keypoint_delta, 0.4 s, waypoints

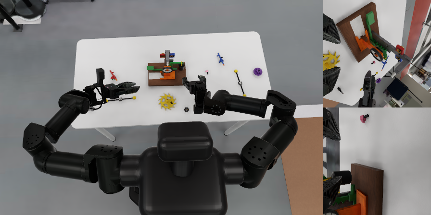R 166 1156 552, -6 65 75, -100 0 -8, 66. L -142 1101 471, 85 38 38, 53 -58 -61, 44. Camera 1250, -1 95 30, 100 1 0

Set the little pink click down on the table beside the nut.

R618522527503524479495525474 L500500500503498497498503503
